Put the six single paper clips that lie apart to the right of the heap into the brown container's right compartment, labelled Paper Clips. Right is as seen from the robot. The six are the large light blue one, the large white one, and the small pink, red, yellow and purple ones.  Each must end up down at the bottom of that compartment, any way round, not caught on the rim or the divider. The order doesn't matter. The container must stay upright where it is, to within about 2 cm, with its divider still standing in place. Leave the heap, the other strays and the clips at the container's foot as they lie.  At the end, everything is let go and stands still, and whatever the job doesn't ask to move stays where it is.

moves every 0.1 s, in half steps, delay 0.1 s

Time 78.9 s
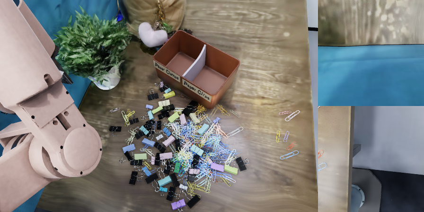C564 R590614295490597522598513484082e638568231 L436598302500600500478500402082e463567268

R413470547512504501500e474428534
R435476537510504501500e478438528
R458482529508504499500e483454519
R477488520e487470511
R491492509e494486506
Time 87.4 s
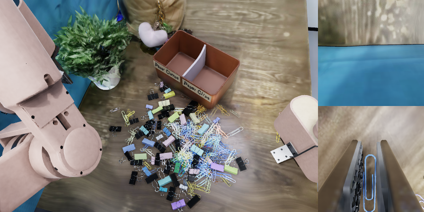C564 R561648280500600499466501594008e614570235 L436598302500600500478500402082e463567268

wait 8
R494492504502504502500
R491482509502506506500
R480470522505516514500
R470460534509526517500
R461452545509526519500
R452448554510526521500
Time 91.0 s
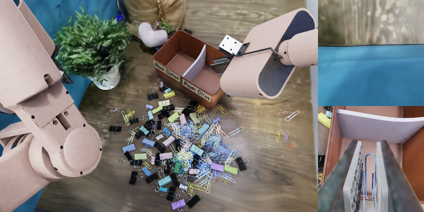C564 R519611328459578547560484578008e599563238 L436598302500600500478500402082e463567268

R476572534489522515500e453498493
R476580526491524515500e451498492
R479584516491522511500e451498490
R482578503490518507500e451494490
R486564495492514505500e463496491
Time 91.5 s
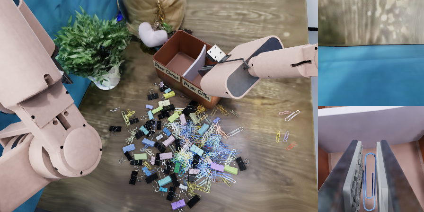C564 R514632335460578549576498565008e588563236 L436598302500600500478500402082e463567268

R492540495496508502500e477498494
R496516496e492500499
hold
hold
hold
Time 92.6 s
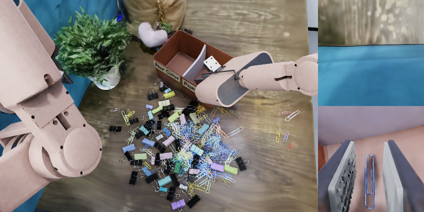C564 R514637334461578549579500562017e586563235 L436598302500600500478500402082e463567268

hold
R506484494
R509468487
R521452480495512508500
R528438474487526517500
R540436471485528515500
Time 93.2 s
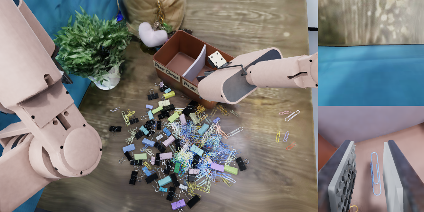C564 R516627330460578549585510552017e594567235 L436598302500600500478500402082e463567268

R548438468487528515500
R546452470487528517500
R546468474485528517500
R527486486493516509500e532502500
R512500499e516496503
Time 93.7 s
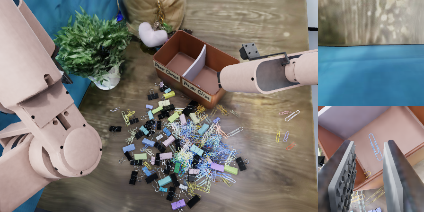C564 R527616323462579549592527529017e605571235 L436598302500600500478500402082e463567268

hold
hold
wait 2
R504504498498502502500e502500500
R513518491490508503500e504500500
R529536484480518501500e506496502
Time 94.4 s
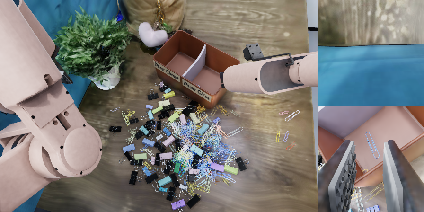C564 R527617322462579548592529526017e608570235 L436598302500600500478500402082e463567268

R542546475474526500500e508492503
R558556470470532498500e514492503
R567560463466540499500e516492503
R577562456462546499500e516492503
R585560452462548497500e518490503
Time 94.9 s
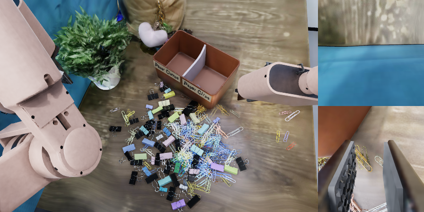C564 R543632313475591532594531484017e611569236 L436598302500600500478500402082e463567268

R588556449463552493500e518490505
R588548447465554491500e516488505
R584538448469552490500e518490503
R578530450473548490500e518490503
R571524455477544490500e514490503
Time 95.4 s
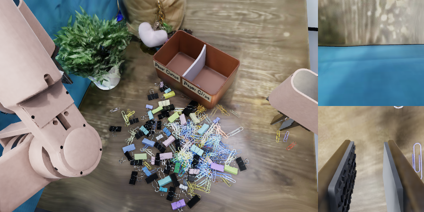C564 R565644299493599510574512433017e615566237 L436598302500600500478500402082e463567268

R559516463481536489500e510492503
R542510473487526491500e506494502
R523506484494516494500e504496502
R510502493496504498500e502498500
hold
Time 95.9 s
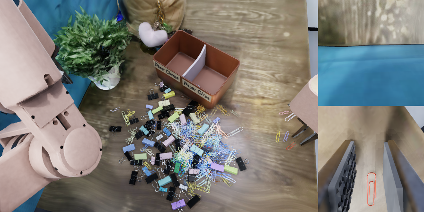C564 R575647292500600499558499419017e617565237 L436598302500600500478500402082e463567268

hold
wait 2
R498502498
R496502498
R496500498
R496500496
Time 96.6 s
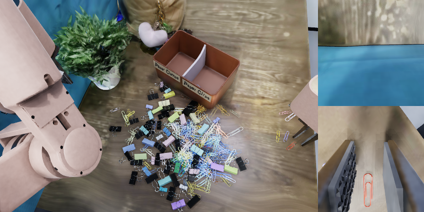C564 R574647292500600499558499419017e617565237 L436598302500600500478500402082e463567268

R496502498
hold
R498504500
hold
R500504500
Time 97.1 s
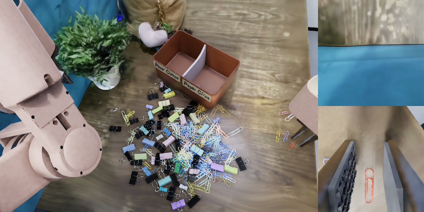C564 R573647292500600499558499419017e616565237 L436598302500600500478500402082e463567268

R502504500
R500504500
R500506500
R500506500
R500506500
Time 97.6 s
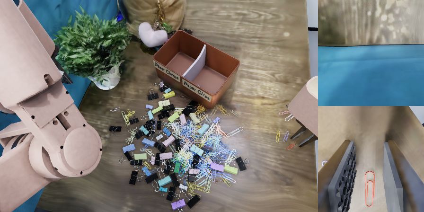C564 R573648292500600499558499419017e616565237 L436598302500600500478500402082e463567268

R500504500
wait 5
R500498500
R498498498
R496500496
R496500496
R496502494
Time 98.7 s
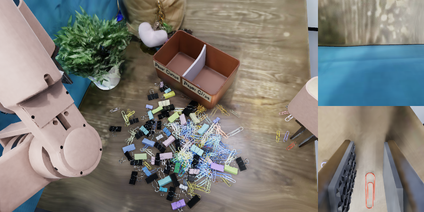C564 R573648292500600499558499419017e616566237 L436598302500600500478500402082e463567268

R496502494
R494502494
R496502496
R496500496
R494502494
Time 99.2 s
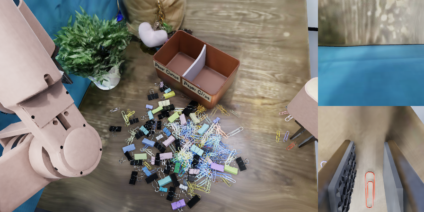C564 R573648291501600500557499418017e616566237 L436598302500600500478500402082e463567268

R493502492
R496500494
R494502494
R496502494
R496502494
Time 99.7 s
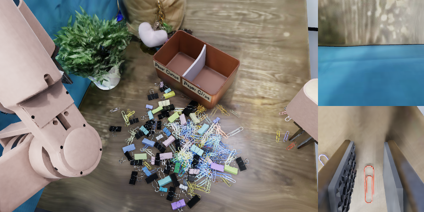C564 R572648291501600500557499418017e616566237 L436598302500600500478500402082e463567268

R494502494
R494502494
R494502494
R493502492
R493502492
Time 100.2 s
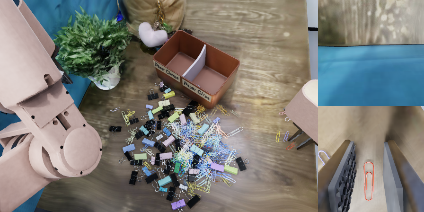C564 R571648290501600500557499418017e616567237 L436598302500600500478500402082e463567268

R494502494
R498502496
R498502496
R498502496
R498500496
R498502496
R498502498
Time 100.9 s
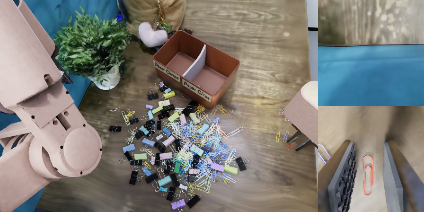C564 R571648289501600500557499418017e616567237 L436598302500600500478500402082e463567268

hold
R498502498
hold
hold
R500500498502500500489
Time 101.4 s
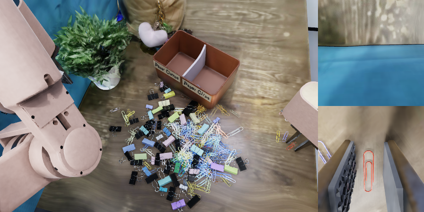C564 R570648289500600499558499418017e616567237 L436598302500600500478500402082e463567268

R500500498502500500489
hold
hold
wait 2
R500500500500500500508
hold
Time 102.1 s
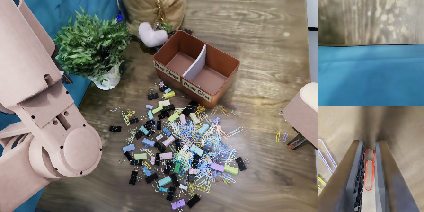C564 R570648289500600500558500419006e616567236 L436598302500600500478500402082e463567268

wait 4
R496492504502496502500
R492484507504492502500
R483474515512480499500
R474468524518470499500
R464460531520470501500
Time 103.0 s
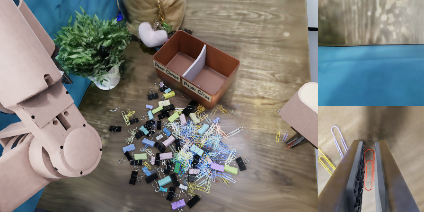C564 R566644291499600507569506428006e616566237 L436598302500600500478500402082e463567268

R457456537520470501500
R453456540520468501500
R451456540518468501500
R453456540520470501500
R451456542520470501500
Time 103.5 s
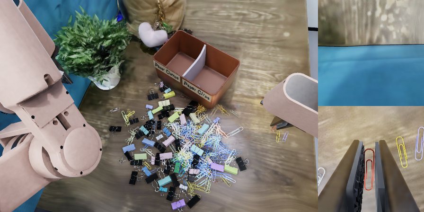C564 R554633301494597524586517452006e614562239 L436598302500600500478500402082e463567268

R451458540520468501500
R451458540520470501500
R451460540520470501500
R451458540520470501500
R451458540518470501500
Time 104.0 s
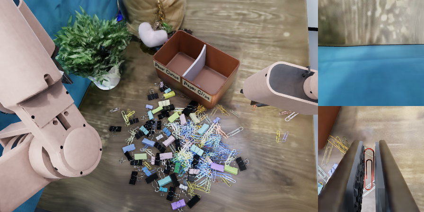C564 R541622312484591538596524485006e611558240 L436598302500600500478500402082e463567268

R449458540518470501500
R449460540520470501500
R449460540520468501500
R453462538518470501500
R457464535518470503500
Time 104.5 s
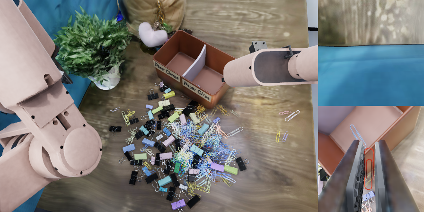C564 R528612323471583547596523518006e608555241 L436598302500600500478500402082e463567268

R466472527516474503500
R475478520514480501500
R487488511508488499500
R498498504
hold
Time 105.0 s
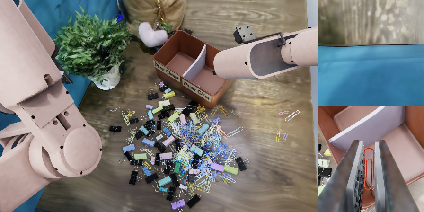C564 R522608327462578550591521536006e607554241 L436598302500600500478500402082e463567268

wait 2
R498500504e498502500
R493504515504498500500e490508499
R488508529508494499500e478512496
R487520535508492497500e467516494
R485532537508490495500e457520491
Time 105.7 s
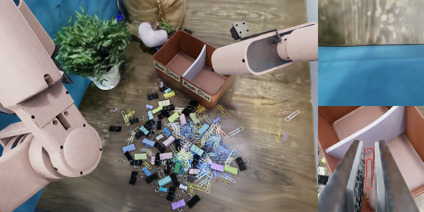C564 R521609333461576552590518541006e603556240 L436598302500600500478500402082e463567268

R484544533510488493500e453522489
R484560525507488491500e451522488
R483572513505486490500e449518486
R482578497503486490500e453518485
R481576485501486490500e457516485
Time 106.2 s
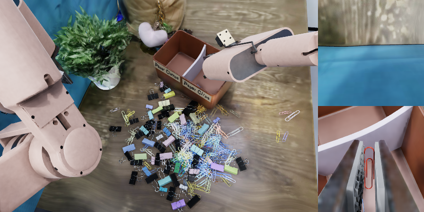C564 R517625339461575553584506554006e591560237 L436598302500600500478500402082e463567268

R480570479499486490500e461510487
R482556479499488492500e469506490
R489534485500494496500e483504493
R496512494e494502496
hold
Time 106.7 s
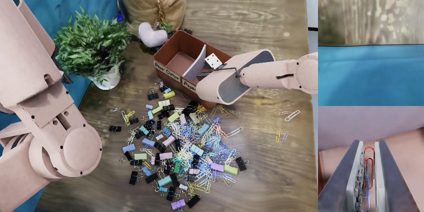C564 R514637335462578550580500561006e585563235 L436598302500600500478500402082e463567268

hold
hold
hold
R500500500500500500514
R498500500500500500506
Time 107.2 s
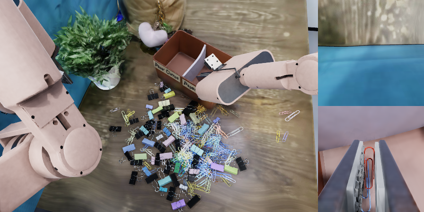C564 R514637335461578550580501561015e584563235 L436598302500600500478500402082e463567268

hold
hold
hold
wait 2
R506484494
R511466487
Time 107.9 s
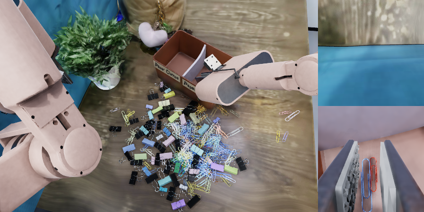C564 R514636334461578549580501560013e587564235 L436598302500600500478500402082e463567268

R524446476495512508500
R534432469487526515500
R546434467487526515500
R551440464485528517500
R552452468485528519500
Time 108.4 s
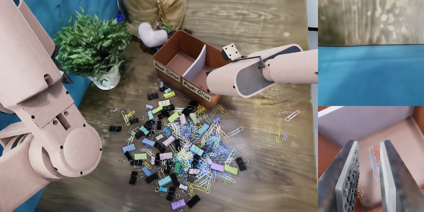C564 R523619326462578549589518541013e600570235 L436598302500600500478500402082e463567268

R550466472487528517500
R531484484493516509500e534504499
R512498497e516494503
hold
hold
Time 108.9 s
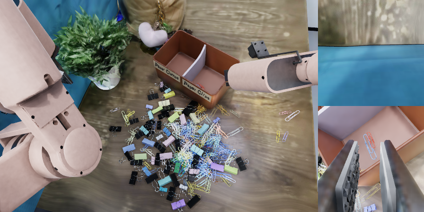C564 R529614323462578550592527529013e608571235 L436598302500600500478500402082e463567268

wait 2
R510514495494504498500e500498500
R533552482478516496500e500490504
R563590463459530491500e499480508
R594608445447542486500e497472512
R615606429443552482500e495468512
